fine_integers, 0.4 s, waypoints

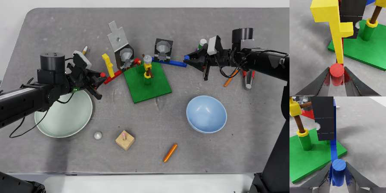R 462 -147 98, 27 87 -41, 95 -30 0, 17. L 388 153 98, 55 -61 -57, -74 -67 1, 17. Camera -9 14 713, 46 -1 -89, -1 -100 0
46204,-14670,9763,-17750,-13020,-11486,1686,38804,15286,9786,22741,-10083,11872,1697

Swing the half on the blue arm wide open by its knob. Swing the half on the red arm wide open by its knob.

49020,-14602,9382,-18085,-12943,-11379,212,41667,16740,9777,22937,-9910,11967,204
